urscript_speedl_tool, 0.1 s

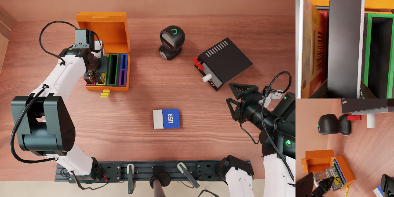R 272 575 203, -38 51 77, 23 86 -46, 72. L -220 693 375, 1 92 38, 100 0 -2, 26. Camera 787, -2 95 31, 100 2 0

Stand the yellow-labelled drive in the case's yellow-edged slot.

speedl(in_tool([0.000, 0.000, 0.000, 0.00, 0.00, 0.00]), a=5) # right
rq_move(54) # right
speedl(in_tool([0.000, 0.000, 0.000, 0.00, 0.00, 0.00]), a=5) # left
rq_move(255) # left
